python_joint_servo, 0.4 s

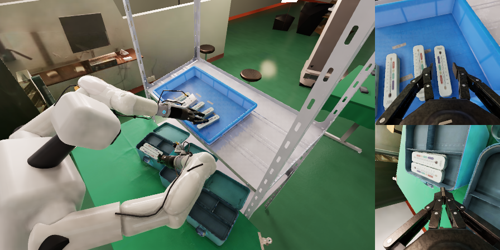R joints 112 -69 -85 40 -50 -77 74, 424 39 142, -9 70 -71, 37 -63 -68, 0. L joints -135 82 94 -81 131 62 -159, 715 -13 343, 82 -22 -52, -27 -96 -3, 44. Camera 178 -517 1047, 44 54 -72, 77 -64 0
right.servo_j([1.955, -1.197, -1.475, 0.697, -0.867, -1.342, 1.300])
right.gripper.move(0.000)
left.servo_j([-2.361, 1.434, 1.642, -1.416, 2.286, 1.090, -2.772])
left.gripper.move(0.044)

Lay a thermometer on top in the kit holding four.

left.servo_j([-2.318, 1.434, 1.656, -1.358, 2.307, 1.014, -2.723])
